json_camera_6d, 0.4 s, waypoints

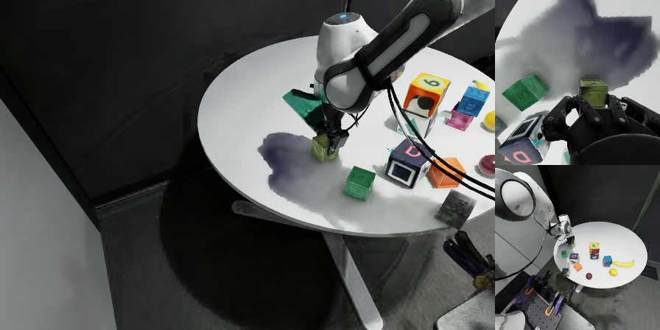R 213 -52 887, 8 69 72, -40 -63 66, 49. Camera 649, -7 -69 -72
{"arm": {"position": [0.213, -0.052, 0.887], "rotation": [-0.913, 0.339, -0.228, -0.401, -0.635, 0.661], "gripper": 0.049}}

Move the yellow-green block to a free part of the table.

{"arm": {"position": [0.210, -0.052, 0.888], "rotation": [-0.912, 0.338, -0.231, -0.403, -0.636, 0.658], "gripper": 0.008}}
